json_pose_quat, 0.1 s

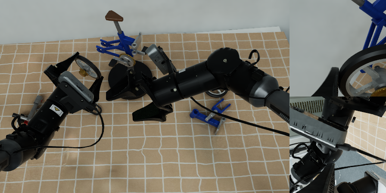R 297 32 227, -1 88 -47, -10 -47 -88, 98. L 431 118 185, 84 -53 -11, -45 -58 -68, 79. Camera 12 26 776, 48 -6 -88, -13 -99 0
{"right": {"position": [0.297, 0.032, 0.227], "rotation": [0.514, -0.856, 0.042, 0.029], "gripper": 0.098}, "left": {"position": [0.431, 0.118, 0.185], "rotation": [0.063, -0.590, 0.455, -0.664], "gripper": 0.079}}

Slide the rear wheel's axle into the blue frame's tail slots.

{"right": {"position": [0.299, -0.002, 0.224], "rotation": [0.394, -0.910, 0.027, -0.125], "gripper": 0.100}, "left": {"position": [0.499, 0.142, 0.161], "rotation": [0.173, -0.594, 0.467, -0.632], "gripper": 0.039}}
